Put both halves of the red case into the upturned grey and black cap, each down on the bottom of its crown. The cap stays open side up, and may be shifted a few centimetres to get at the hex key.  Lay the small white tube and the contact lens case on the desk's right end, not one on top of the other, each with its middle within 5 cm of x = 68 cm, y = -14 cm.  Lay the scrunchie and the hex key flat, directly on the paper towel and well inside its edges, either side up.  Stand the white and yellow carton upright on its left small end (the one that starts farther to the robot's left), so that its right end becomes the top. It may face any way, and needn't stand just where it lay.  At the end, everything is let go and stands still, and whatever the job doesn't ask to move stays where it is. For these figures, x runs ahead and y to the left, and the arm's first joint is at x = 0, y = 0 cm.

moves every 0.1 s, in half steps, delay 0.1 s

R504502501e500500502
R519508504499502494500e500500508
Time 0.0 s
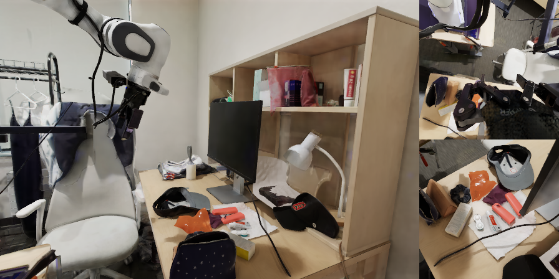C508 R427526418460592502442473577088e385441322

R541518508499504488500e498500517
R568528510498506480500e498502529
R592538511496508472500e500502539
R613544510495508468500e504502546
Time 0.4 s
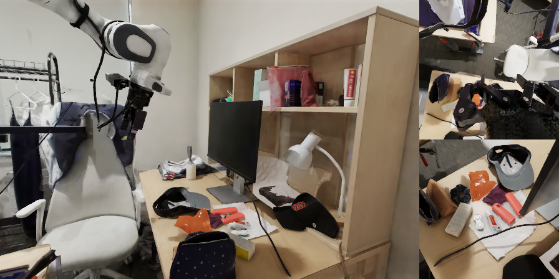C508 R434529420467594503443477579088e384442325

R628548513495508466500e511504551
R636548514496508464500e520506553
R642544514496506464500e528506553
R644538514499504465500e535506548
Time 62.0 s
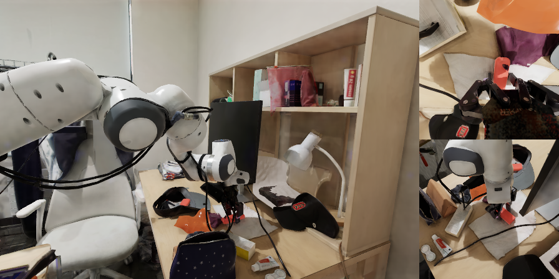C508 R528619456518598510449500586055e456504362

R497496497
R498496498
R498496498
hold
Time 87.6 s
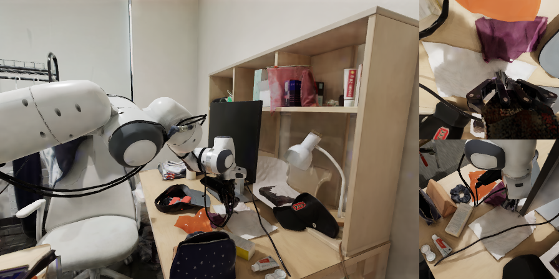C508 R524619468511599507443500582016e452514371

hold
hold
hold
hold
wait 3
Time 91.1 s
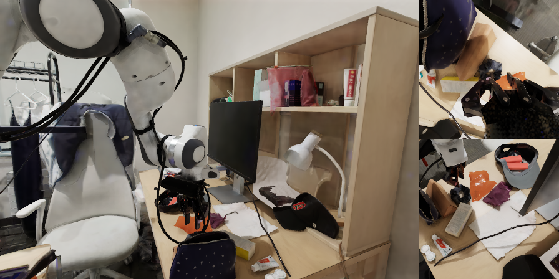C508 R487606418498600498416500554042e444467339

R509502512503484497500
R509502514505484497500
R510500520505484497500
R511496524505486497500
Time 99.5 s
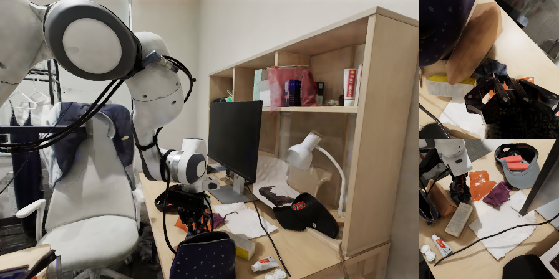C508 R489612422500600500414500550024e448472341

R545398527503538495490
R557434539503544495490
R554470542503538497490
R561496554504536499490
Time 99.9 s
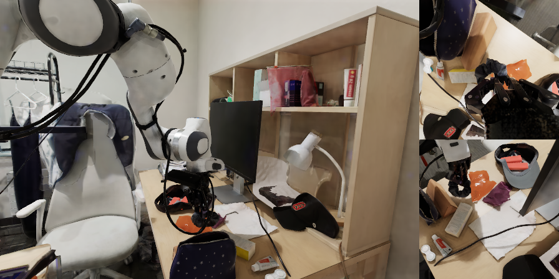C508 R495597425505600501424503565023e443466340

R571510562504534501490
R581516573504536501490
R564522562505528503490
R567526565505528503479
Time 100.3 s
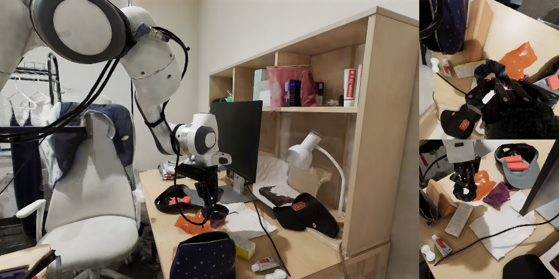C508 R505595431508600501434504575021e445469344

R572528568505530503479
R582526575505534503479
R564526562505526503490
R567532563505528503490
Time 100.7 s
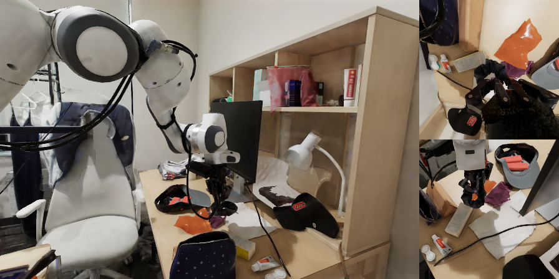C508 R514595439509600502445504583021e448476349

R573536564505532503490
R577538565504536501490
R582550566504536501490
R584564566504536501490
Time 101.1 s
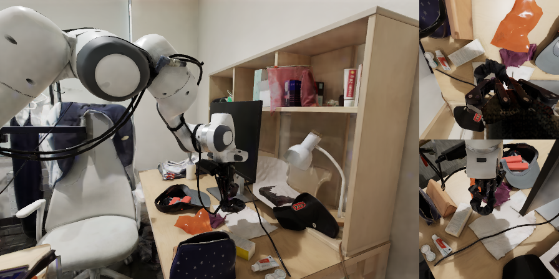C508 R523595445511599502457503590021e451484355

R581574562504534501490
R568586551505530503490
R554592540505524503490
R541592528503518503490
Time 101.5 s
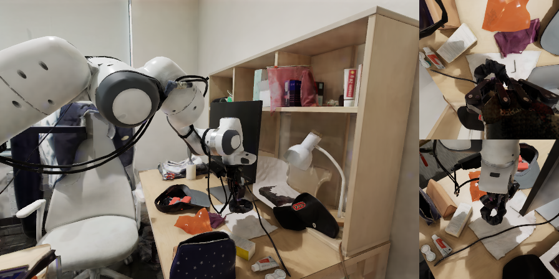C508 R532601452513599503470501595021e453495361

R533584520500516502490
R526572517500514502490
R521562514500512502490
R517556511500510502490
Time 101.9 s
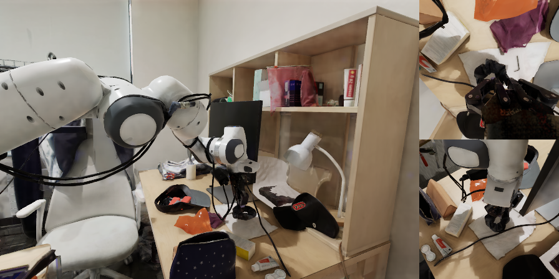C508 R535608454513599503475501597021e454504365

R514550507500508502490
R509550504500506502490
R507552503
R504554501
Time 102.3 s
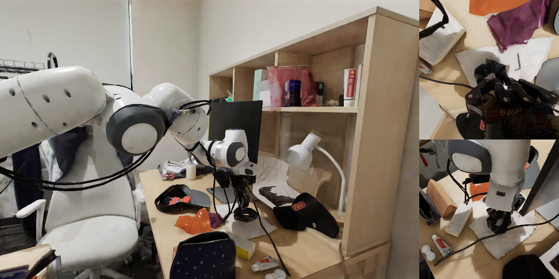C508 R537610455513599503477500597021e454508366

R502550502
R502546502
R502540502
R502536502
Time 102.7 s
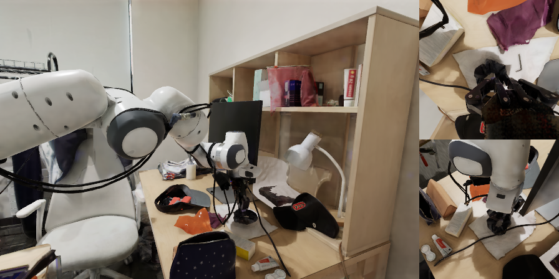C508 R537612455513599503477500597021e454510367

R502536500
R502536500
R502534500
R502524502
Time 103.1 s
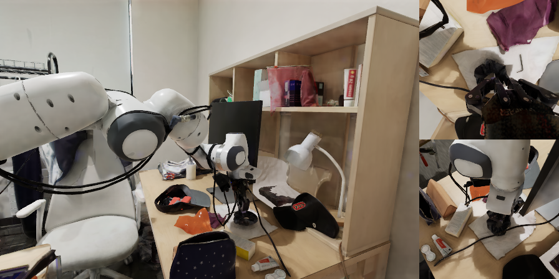C508 R537615455512599502478500598021e454512367

R503512503
hold
R502494502
R500492498
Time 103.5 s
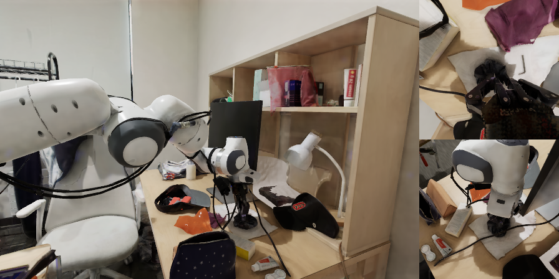C508 R537617456512599503479500598021e454514368

R497494497
R497498497
R495498495
R495498495
R495498495
R495498495
R495498495
R497498495
R497496497
R497496497
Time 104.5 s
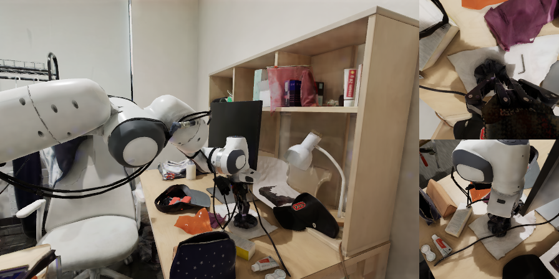C508 R537617456512599503479500598021e454514368

R499496496
R499496496
hold
hold
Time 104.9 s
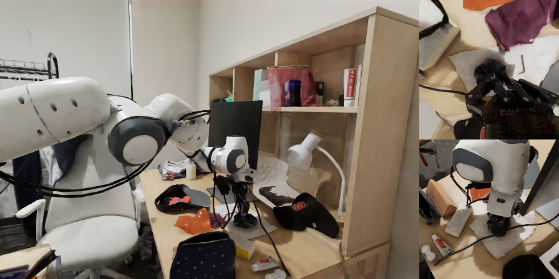C508 R537617455512599503478500598021e454513368

hold
hold
hold
R500502502500500500515
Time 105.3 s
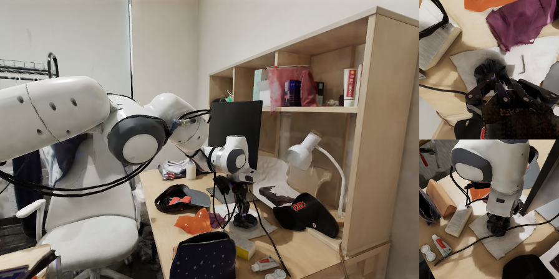C508 R537616455512599502478500598021e454513368

R500502502500500500515
R500500502500500500515
R500500502500500500508
hold
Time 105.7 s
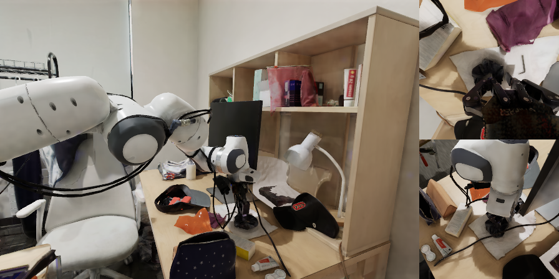C508 R537616455512599502478500598035e454513368

hold
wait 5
R500462502
R498422500
R483394487502510510500
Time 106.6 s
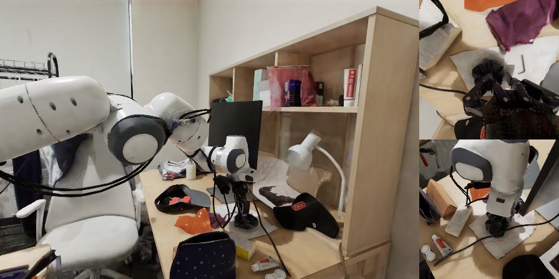C508 R537614455513599503479500598035e454511367

R464382473503520522500
R458404439504530530508
R463432414505536534508
R473466422504528526505
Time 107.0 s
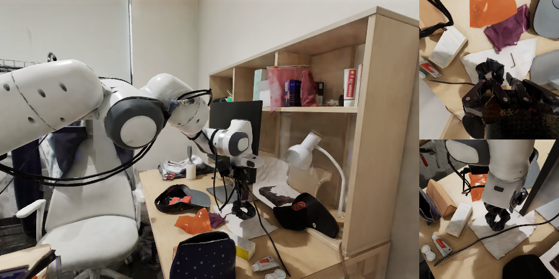C508 R534598452502600505489496599044e455502363

R480488416504530528500
R482498416504534530500
R485500409505538534508
R493496401505538534508
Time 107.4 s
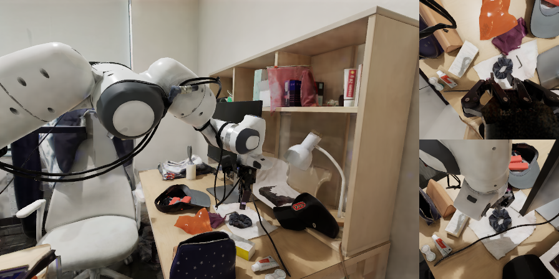C508 R533597439487599508505493600045e458497354

R495494419505532525506
R497492419505532525500
R495492419504532528500
R493492432503528524500
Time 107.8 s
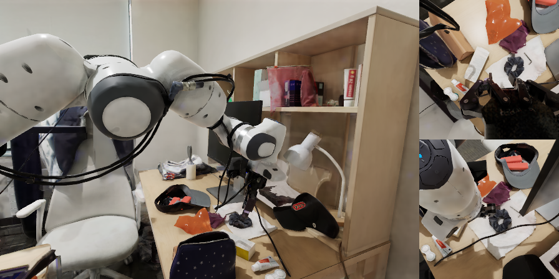C508 R534597426475596514521492597051e461496346

R499494427504530526508
R500496422504534528508
R497496439503530524506
R500506443505532523500
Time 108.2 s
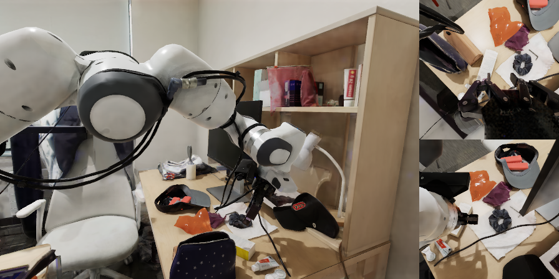C508 R534596414465591519534494594060e463496339

R500512451505532525500
R500516461505528523500
R502526473505526522508
R505532485504522518508
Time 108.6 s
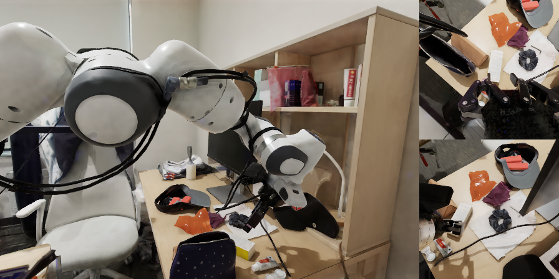C508 R534597406457587526546496589061e464497334

R507532494503520514506
R510530500503518512500
R512526499502516510500
R514524499502516510500
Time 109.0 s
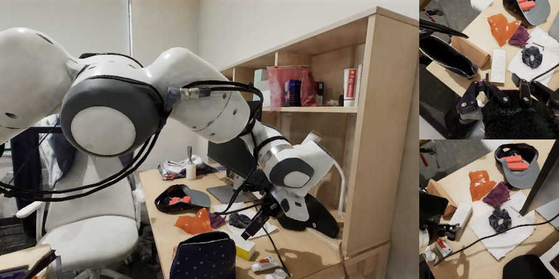C508 R533601405454584529551498586068e466500332

R516522497502516510500
R516522497502516510500
R516520497502514508500
R516514499501510506500
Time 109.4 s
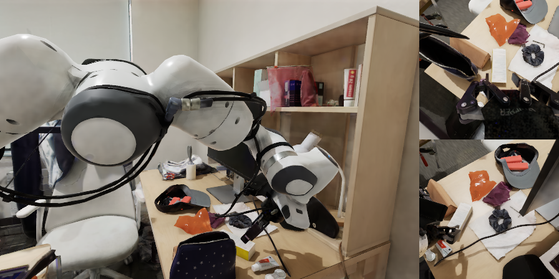C508 R533604404452582532555499584068e466502331

R515510501501508504500
R515506503500508502500
R513506503500508502500
R513506503500508502500
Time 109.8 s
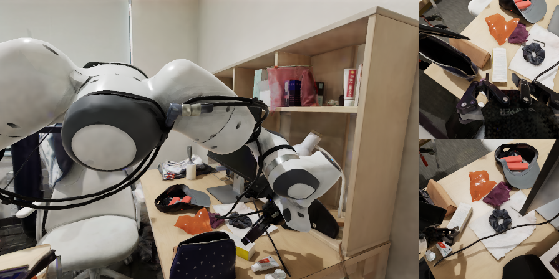C508 R533604404452581532556500583068e467504331

R511506504500506502500
R509506502
R504504501
hold
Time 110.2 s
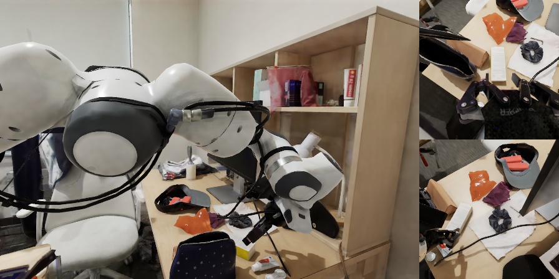C508 R534605404452581534558500582068e467505331

hold
hold
hold
hold
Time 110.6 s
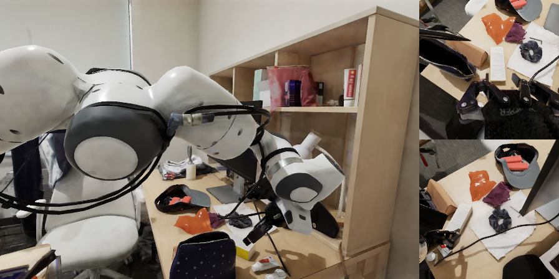C508 R535605404452581534558500581068e467506331

hold
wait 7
R493518504
R487532507
R486538509
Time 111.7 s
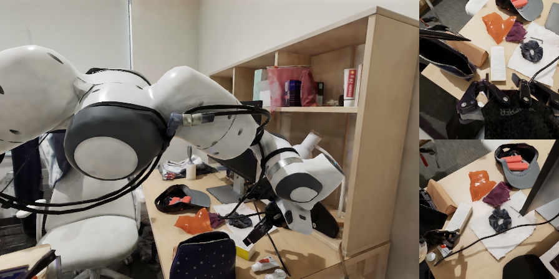C508 R534606404451581534557501582068e467506331

R488544511
R495546513
R497544513
R499540513
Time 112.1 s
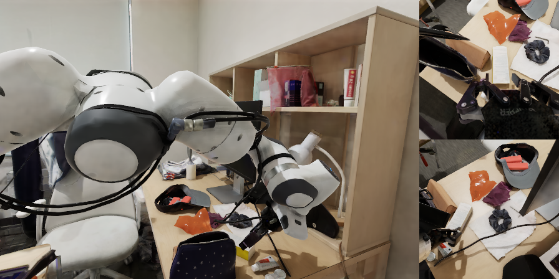C508 R531610405450580533557502582068e468507331

R501536512
R501534512
R503534512
R503534512
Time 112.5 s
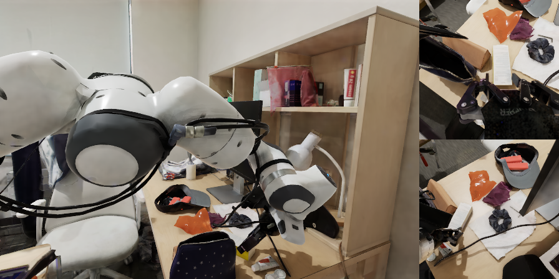C508 R530613405450580533558502582068e468508331

R504528511
R506524509
R508518509
R508516509
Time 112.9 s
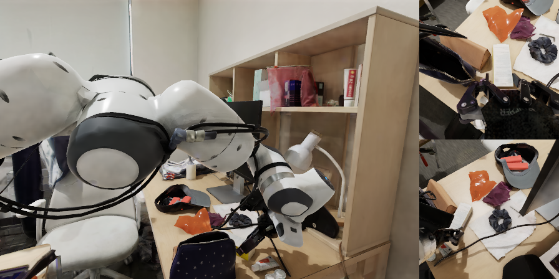C508 R530615406451580534558501582068e468509332

R506514507
R505512503
R502506500
hold
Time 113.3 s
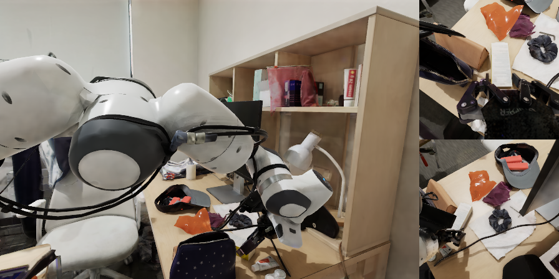C508 R530617407452581534558501581068e468510332

hold
hold
hold
hold
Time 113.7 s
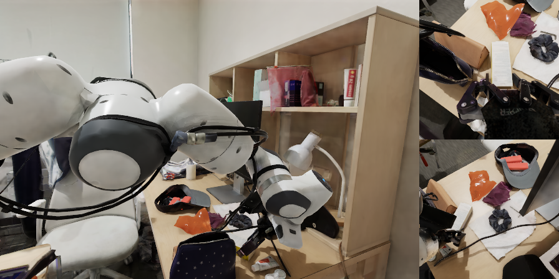C508 R531617407452581534558500582068e468510332

hold
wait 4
R500498500500500500460
R500498500500500500460
R498498500500500500460
